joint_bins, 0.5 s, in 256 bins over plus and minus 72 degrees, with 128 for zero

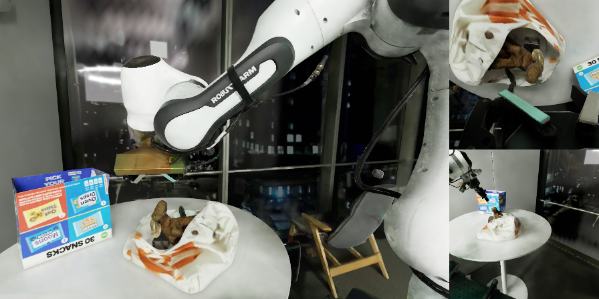R joints -23 3 52 -120 -40 131 83, 577 218 238, 43 -26 -87, 51 86 0, 88. Camera 7 468 429, 75 -65 -13, -66 -75 2

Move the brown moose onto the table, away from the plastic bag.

130 148 121 131 104 133 141 255
